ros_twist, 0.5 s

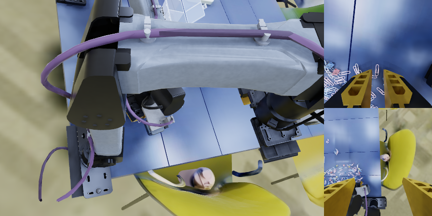R 276 -353 304, 46 1 -89, 0 -100 -2, 93. L 142 -213 21, 6 -24 -97, -97 -25 0, 19. Camera -91 -434 626, 43 34 -84, 90 -22 38

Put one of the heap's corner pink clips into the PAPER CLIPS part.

right_twist: {linear: {x: 0.000, y: 0.000, z: 0.000}, angular: {x: 0.00, y: 0.00, z: 0.00}}
right_gripper: {position: 0.093}
left_twist: {linear: {x: 0.000, y: -0.002, z: -0.021}, angular: {x: 0.00, y: 0.00, z: 0.00}}
left_gripper: {position: 0.019}
